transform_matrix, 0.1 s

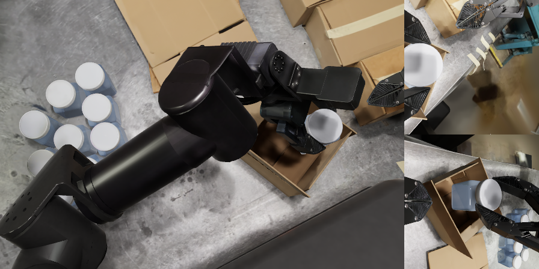R 227 -327 241, 0 69 -73, 100 0 0, 0. L 214 -206 261, -42 -49 -77, -76 65 -1, 65. Camera 169 43 957, 16 -7 -98, -37 -93 0
right matrix: -0.002 1.000 0.000 0.227 0.728 0.001 0.685 -0.327 0.685 0.001 -0.728 0.241; gripper: 0.000
left matrix: -0.506 -0.756 -0.415 0.214 -0.575 0.654 -0.491 -0.206 0.643 -0.010 -0.766 0.261; gripper: 0.065

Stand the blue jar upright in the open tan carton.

right matrix: -0.001 1.000 -0.001 0.207 0.740 0.001 0.673 -0.308 0.673 0.001 -0.740 0.231
left matrix: -0.499 -0.759 -0.419 0.214 -0.581 0.652 -0.488 -0.204 0.643 0.000 -0.766 0.226; gripper: 0.036
